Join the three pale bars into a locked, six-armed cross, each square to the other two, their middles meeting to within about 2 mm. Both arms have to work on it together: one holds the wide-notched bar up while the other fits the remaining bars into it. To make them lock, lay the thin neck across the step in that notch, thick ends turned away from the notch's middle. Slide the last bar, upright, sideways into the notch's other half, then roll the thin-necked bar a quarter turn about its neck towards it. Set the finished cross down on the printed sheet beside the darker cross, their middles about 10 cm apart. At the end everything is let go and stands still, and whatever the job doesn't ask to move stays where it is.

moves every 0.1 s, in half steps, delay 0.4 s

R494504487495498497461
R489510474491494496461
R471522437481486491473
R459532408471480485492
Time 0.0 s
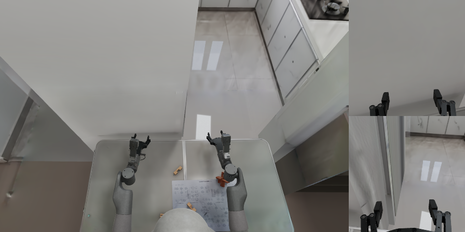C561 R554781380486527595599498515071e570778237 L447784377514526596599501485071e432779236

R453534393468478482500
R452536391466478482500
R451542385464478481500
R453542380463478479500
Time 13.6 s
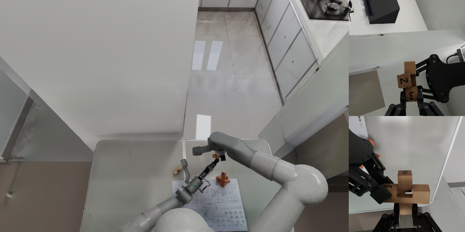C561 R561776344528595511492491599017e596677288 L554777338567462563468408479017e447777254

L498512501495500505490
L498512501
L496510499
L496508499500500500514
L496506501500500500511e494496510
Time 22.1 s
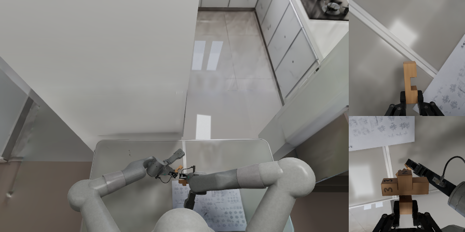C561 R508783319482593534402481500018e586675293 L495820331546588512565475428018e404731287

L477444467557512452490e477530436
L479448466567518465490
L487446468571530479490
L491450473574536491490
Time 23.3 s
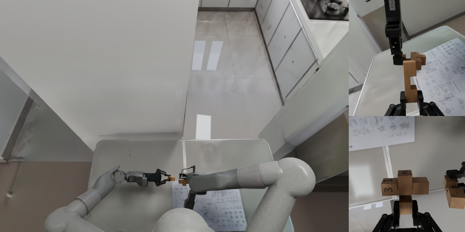C561 R508783319482593534402481500018e586675293 L488789317599514500495533406018e387735265

hold
hold
L506498498
L510496497
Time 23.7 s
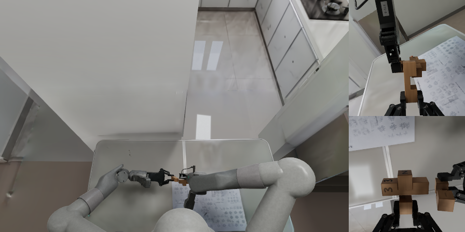C561 R508783319482593534402481500018e586675293 L493788317599515497492539408018e388737266

L512498497
L510500499
L512500499
L515502500
L511504501
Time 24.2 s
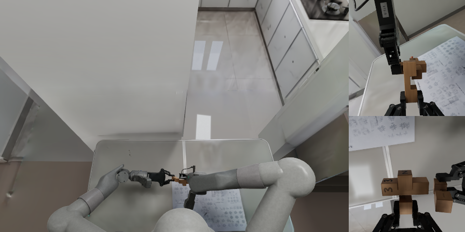C561 R508783319482593534402481500018e586675293 L494788317599515498492539408018e388737266

L503506503
L501506502
L502504501
L508504500497510495490
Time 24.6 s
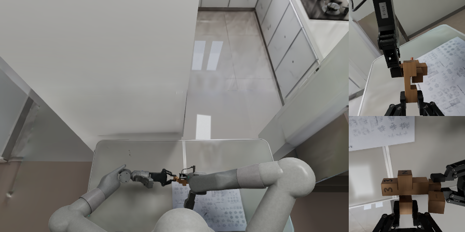C561 R508783319482593534402481500018e586675293 L496788316599515497492539408018e389738266

L513504501495522489490
L519504503493528483490
L520506505491532482490
L514506505495518491490
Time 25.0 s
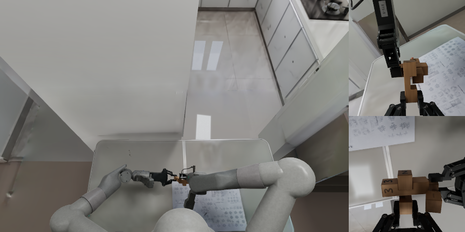C561 R508783319482593534402481500018e586675293 L497789317599514496491539408018e391739268

L506504507
hold
hold
hold
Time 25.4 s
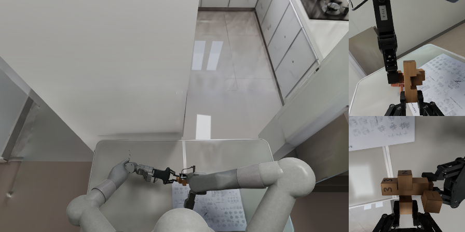C561 R508783319482593534402481500018e586675293 L500789316597502476477535409018e401745277

hold
L504502499499506502490
L509504495497512505490
L516502500499508502490
L517504502
L511504501
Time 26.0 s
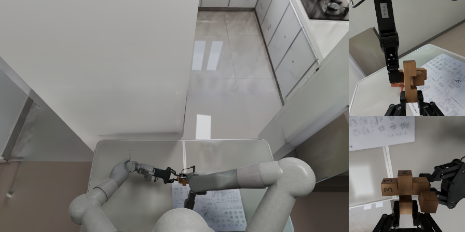C561 R508783319482593534402481500018e586675293 L500790317597502475476535409018e403745278

L506502500
L503500503
L503498505
L503498503499496498490
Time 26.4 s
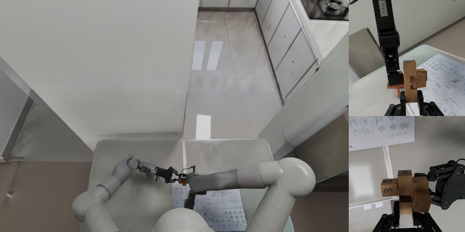C561 R508783319482593534402481500018e586675293 L503790316596503471472534410018e406745281

L505498503501492498490
L506498498502484493490
L507496496503476489490
L505496497502484491490
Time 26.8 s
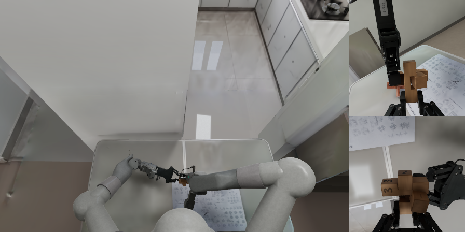C561 R508783319482592534402481500018e586675293 L503790317596503471472534410018e406746280

L501496498
hold
hold
hold
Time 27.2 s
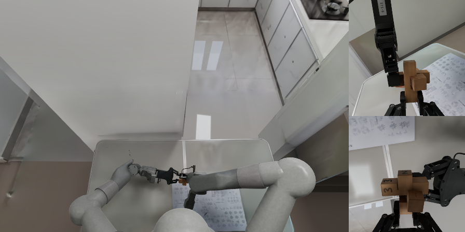C561 R508783319482592534402481500018e586675293 L504790317598500482484537409018e403747277

hold
L502496499499492496490
L504496499500482494490
L506498498499486496490
L506498498
L510500499
L512504499e510520491
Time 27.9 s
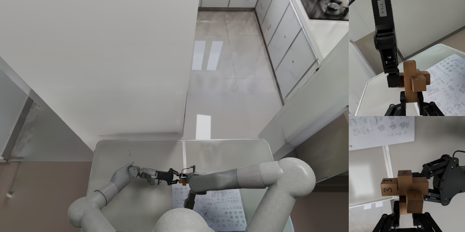C561 R508783319482592534402481500018e586675293 L505790316599498487489538408018e402747275

L515504500e512524491
L513504501
L508504500
L504504499
